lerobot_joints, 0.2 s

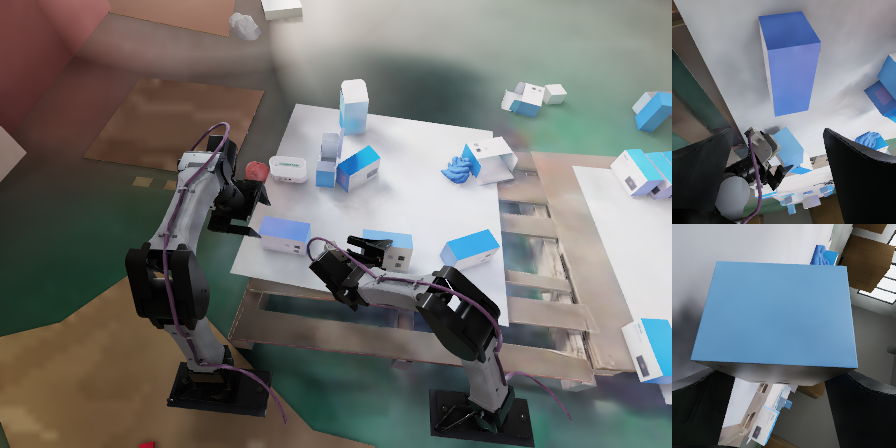R joints 57 121 74 -20 64 -33, 349 -59 176, 85 -34 -39, 41 -3 91, 79. L joints 4 101 94 -72 9 -81, 363 265 273, 20 -14 -97, 97 -10 22, 86. Camera -121 41 1025, 55 4 -84, 10 -100 2
{"right_j1.pos": 57.1, "right_j2.pos": 121.0, "right_j3.pos": 74.5, "right_j4.pos": -19.8, "right_j5.pos": 64.3, "right_j6.pos": -33.3, "right_grip.pos": 91, "left_j1.pos": 3.8, "left_j2.pos": 100.5, "left_j3.pos": 93.7, "left_j4.pos": -71.9, "left_j5.pos": 8.6, "left_j6.pos": -80.5, "left_grip.pos": 99}

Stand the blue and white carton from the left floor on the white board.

{"right_j1.pos": 56.6, "right_j2.pos": 123.8, "right_j3.pos": 73.3, "right_j4.pos": -19.4, "right_j5.pos": 64.8, "right_j6.pos": -32.5, "right_grip.pos": 72, "left_j1.pos": 3.8, "left_j2.pos": 100.5, "left_j3.pos": 93.7, "left_j4.pos": -71.9, "left_j5.pos": 8.6, "left_j6.pos": -80.5, "left_grip.pos": 100}
